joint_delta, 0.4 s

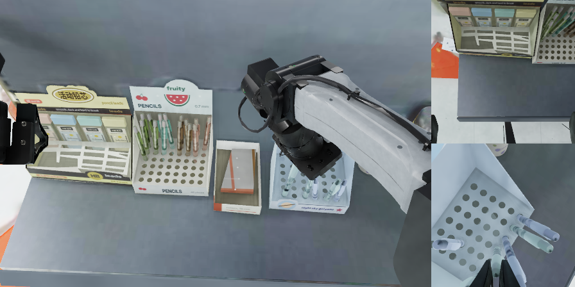R joints 26 111 94 -76 27 86, 351 -164 139, 15 -43 -89, -87 -49 10, 9. L joints 12 76 98 -83 7 11, 276 287 324, 49 -2 -87, -1 -100 1, 98. Camera 10 16 706, 56 0 -83, 0 -100 0

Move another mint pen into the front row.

R501517499502502501491
